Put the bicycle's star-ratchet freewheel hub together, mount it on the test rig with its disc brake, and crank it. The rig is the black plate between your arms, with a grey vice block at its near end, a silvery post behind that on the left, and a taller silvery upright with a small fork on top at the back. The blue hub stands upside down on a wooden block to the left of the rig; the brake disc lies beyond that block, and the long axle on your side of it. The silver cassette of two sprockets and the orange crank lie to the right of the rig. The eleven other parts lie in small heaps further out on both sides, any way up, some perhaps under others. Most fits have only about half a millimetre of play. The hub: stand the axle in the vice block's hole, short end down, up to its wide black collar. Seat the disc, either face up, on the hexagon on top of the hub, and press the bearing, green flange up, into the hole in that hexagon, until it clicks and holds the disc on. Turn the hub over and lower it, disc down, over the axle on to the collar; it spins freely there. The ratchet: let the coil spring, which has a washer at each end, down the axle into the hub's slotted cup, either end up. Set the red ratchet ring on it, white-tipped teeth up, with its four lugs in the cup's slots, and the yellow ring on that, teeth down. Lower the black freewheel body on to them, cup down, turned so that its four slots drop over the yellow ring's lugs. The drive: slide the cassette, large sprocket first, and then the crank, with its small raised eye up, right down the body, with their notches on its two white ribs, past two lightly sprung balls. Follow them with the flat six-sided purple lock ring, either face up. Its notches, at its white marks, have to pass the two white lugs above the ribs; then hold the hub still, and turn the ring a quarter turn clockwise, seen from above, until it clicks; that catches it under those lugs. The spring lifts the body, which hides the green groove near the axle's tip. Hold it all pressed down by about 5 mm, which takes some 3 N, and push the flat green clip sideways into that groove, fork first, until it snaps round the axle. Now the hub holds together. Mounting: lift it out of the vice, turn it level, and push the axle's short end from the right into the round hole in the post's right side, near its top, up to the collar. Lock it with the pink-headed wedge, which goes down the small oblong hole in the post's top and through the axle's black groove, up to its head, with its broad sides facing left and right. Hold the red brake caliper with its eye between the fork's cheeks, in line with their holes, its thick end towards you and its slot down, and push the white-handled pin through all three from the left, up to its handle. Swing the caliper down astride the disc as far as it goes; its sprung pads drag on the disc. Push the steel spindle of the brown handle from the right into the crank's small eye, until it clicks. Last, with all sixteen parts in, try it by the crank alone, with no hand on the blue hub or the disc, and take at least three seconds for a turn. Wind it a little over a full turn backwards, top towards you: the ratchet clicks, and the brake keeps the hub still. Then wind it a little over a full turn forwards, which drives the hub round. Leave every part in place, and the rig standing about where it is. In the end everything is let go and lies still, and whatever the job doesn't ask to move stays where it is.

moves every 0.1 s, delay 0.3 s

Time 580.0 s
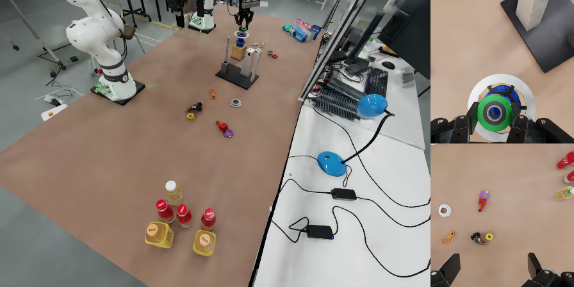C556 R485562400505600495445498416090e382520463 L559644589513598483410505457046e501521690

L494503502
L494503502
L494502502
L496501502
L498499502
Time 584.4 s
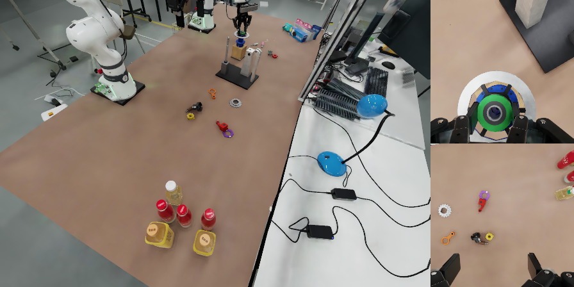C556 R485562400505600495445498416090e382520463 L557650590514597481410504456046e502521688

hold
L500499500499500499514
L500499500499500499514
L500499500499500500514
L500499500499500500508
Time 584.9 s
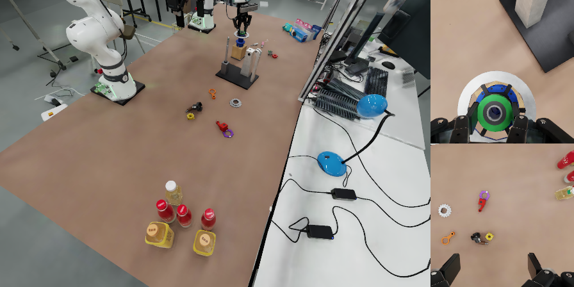C556 R485562400505600495445498416090e382520463 L557650590514597481410504456046e502522688

hold
hold
hold
hold
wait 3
L498488504501500501465
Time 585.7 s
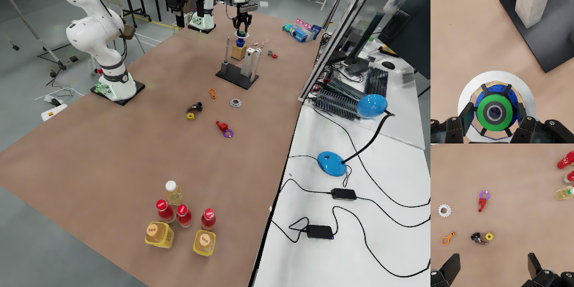C556 R485562400505600495445498416090e382520463 L557650589514597481410505456061e502521688

L496476506503500502465
L495472507507500505468
L495471506511500508479
L498478501514500509480
L500486495515500510480
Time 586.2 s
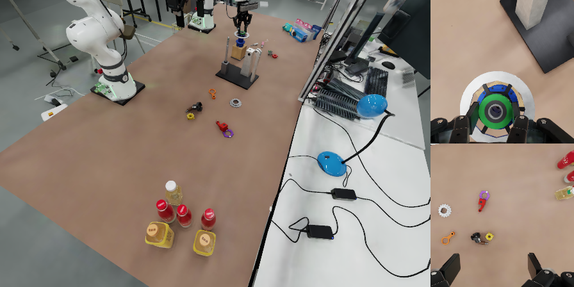C556 R485562400505600495445498416090e382520463 L557647590514597482411504456046e501521689

L501497492512501508480
L501507491509501506490
L501514491507501505490
L500516493506501505490
L500514494506502504490
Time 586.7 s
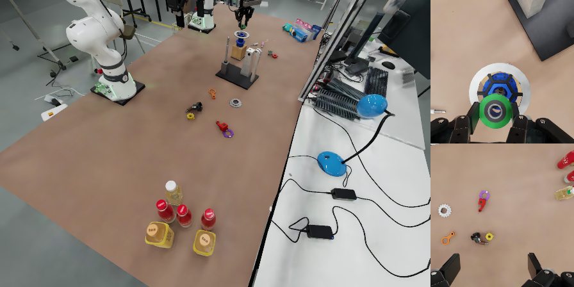C556 R485562400505600495445498416090e382520463 L557639592506600495411503454046e501521690

L500509494505502504490
L500505495504502503490
L500503495503501502490
L500502496502501502490
L499501497502501502490
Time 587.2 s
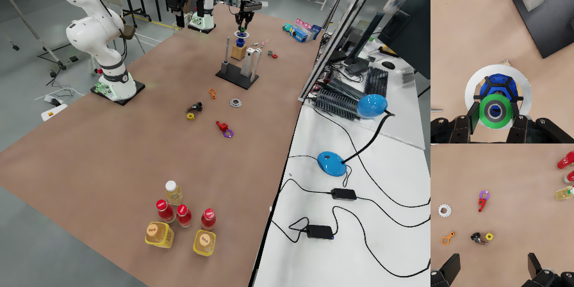C556 R485562400505600495445498416090e382520463 L557643591502600500411502454046e503522685

L499501497502501502490
L500502497
L500502497
L500502498
hold
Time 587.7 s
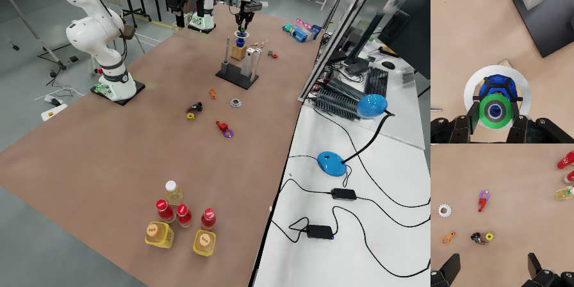C556 R485562400505600495445498416090e382520463 L557643591501600501411501455046e504523684

hold
hold
hold
hold
hold
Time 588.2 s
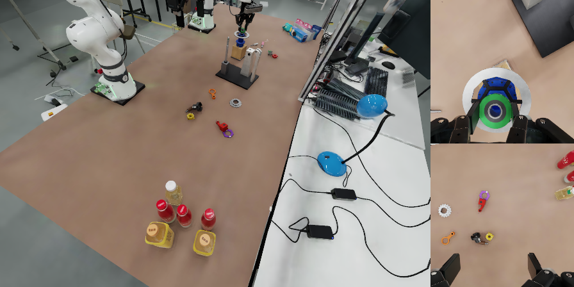C556 R485562400505600495445498416090e382520463 L557644590500600502411501455046e505523682

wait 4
L500503501
L500507502499500500490
L500508502
L500511502
L500513502
L501514501
L502515500
L502515499
L502516499
L502516500
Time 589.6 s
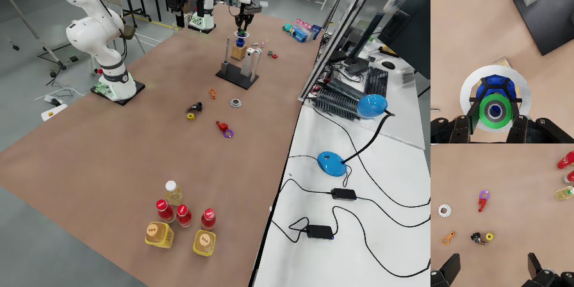C556 R485562400505600495445498416090e382520463 L556646591500600502411501455046e505523682

L502516500
L502516500
L502516500
L502516500
L502516500
L501516501
L500515502
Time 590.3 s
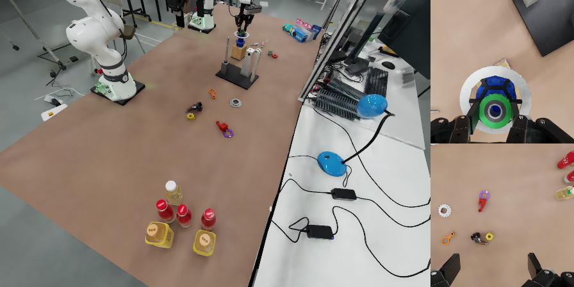C556 R485562400505600495445498416090e382520463 L557646590500600502411501455046e505523682

L500515502
L500515502
L500515502
L500515502
L500515502
L500511501
L500506501
L500502501
L500497501
L500495500496500496490
L501494500491500491490
L501493500487500487490
L499492504485500484490
L497492506488499488490
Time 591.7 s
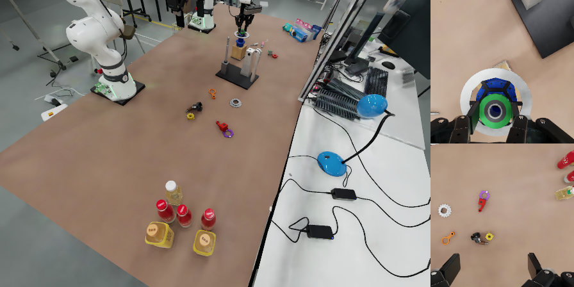C556 R485562400505600495445498416090e382520463 L557646589501600499411501455046e504523683

L496492506492499492490
L497492505496499495490
L500492503497499496490
L501493502498499497490
L501494501498499498490
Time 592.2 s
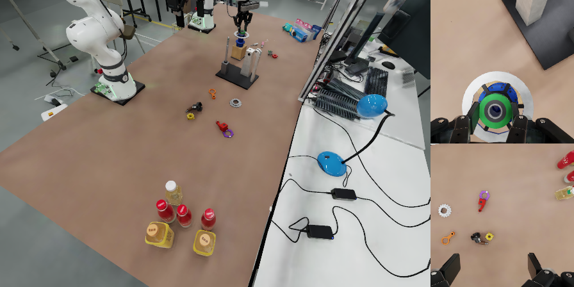C556 R485562400505600495445498416090e382520463 L557646589513598487410506456046e501521688

L500495502
L500497502
L500498502
hold
hold
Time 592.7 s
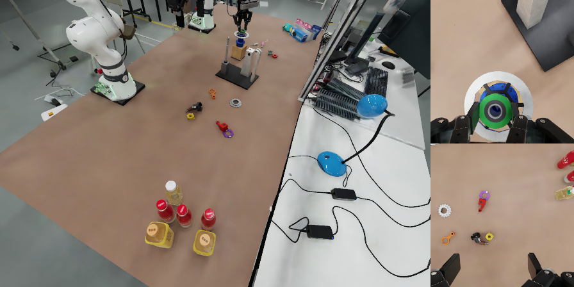C556 R485562400505600495445498416090e382520463 L557644590515598485411507455046e500521690

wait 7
L500502498
L500504497499500499490
L500504497
L500505498
L501505499
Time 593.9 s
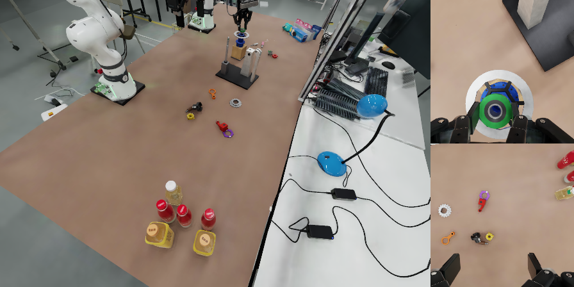C556 R485562400505600495445498416090e382520463 L557644590515598484411507455046e500521691

L501504499
L501504499
L501503498
L501505499
L501507499
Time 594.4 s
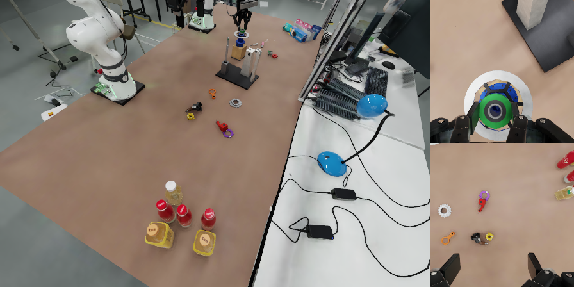C556 R485562400505600495445498416090e382520463 L557644590516597484411507455046e500521691

L501508499
L501508499
L500506500
L500503500
hold
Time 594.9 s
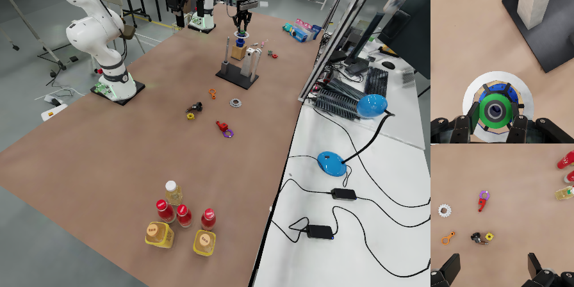C556 R485562400505600495445498416090e382520463 L557646589516597484411507455046e501521690

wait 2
L500503500
L500506501
L500507501
L500508501
L499511501
